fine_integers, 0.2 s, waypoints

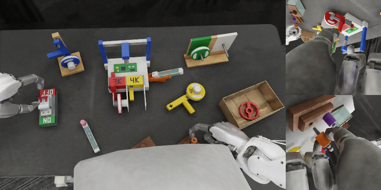R 304 -140 57, -8 79 -61, -100 -10 0, 16, tips -37 -81 196, -35 -104 194, -16 -72 106, 1 -77 95, 21 -84 84. L 403 314 229, 18 -37 -91, 95 -15 26, 33, tips -46 74 198, -44 116 198, -17 71 106, 1 78 96, 18 81 87. Camera 158 26 840, 37 0 -93, -1 -100 0
30429,-14013,5723,-17665,16014,8678,1619,-3721,-8099,19628,-3513,-10430,19393,-1615,-7207,10623,140,-7715,9454,2075,-8418,8415,40299,31422,22912,21119,17158,-1335,3323,-4557,7403,19847,-4397,11638,19816,-1720,7142,10550,57,7807,9639,1835,8090,8657

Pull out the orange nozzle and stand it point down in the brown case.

30406,-13927,5409,-17646,15785,8486,0,-3723,-8087,19634,-3511,-10428,19392,-1615,-7208,10623,140,-7715,9453,2071,-8423,8411,40297,31416,22905,21129,17162,-1327,3500,-4556,7410,19845,-4384,11601,19805,-1720,7142,10550,60,7802,9644,1835,8090,8656
